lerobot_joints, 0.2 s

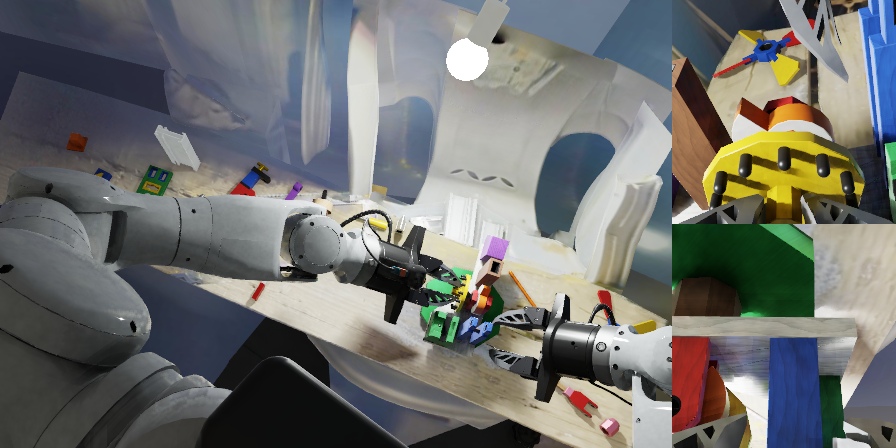R joints -74 -58 57 -74 172 12 -78, 316 -92 118, -21 68 -70, -96 -30 -1, 38. L joints 73 -49 -23 -83 -11 -11 -12, 344 -4 101, 37 -80 -48, -92 -28 -26, 13. Camera 78 26 972, 27 19 -94, 59 -81 0
{"right_j1.pos": -73.8, "right_j2.pos": -58.2, "right_j3.pos": 57.3, "right_j4.pos": -73.6, "right_j5.pos": 171.8, "right_j6.pos": 12.4, "right_j7.pos": -78.0, "right_grip.pos": 49, "left_j1.pos": 73.4, "left_j2.pos": -48.9, "left_j3.pos": -23.1, "left_j4.pos": -82.6, "left_j5.pos": -10.9, "left_j6.pos": -10.8, "left_j7.pos": -12.3, "left_grip.pos": 16}

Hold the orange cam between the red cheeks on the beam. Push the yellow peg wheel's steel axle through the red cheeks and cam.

{"right_j1.pos": -73.9, "right_j2.pos": -59.9, "right_j3.pos": 57.4, "right_j4.pos": -71.4, "right_j5.pos": 170.5, "right_j6.pos": 13.3, "right_j7.pos": -77.3, "right_grip.pos": 48, "left_j1.pos": 73.4, "left_j2.pos": -48.9, "left_j3.pos": -23.1, "left_j4.pos": -82.6, "left_j5.pos": -10.9, "left_j6.pos": -10.8, "left_j7.pos": -12.3, "left_grip.pos": 0}
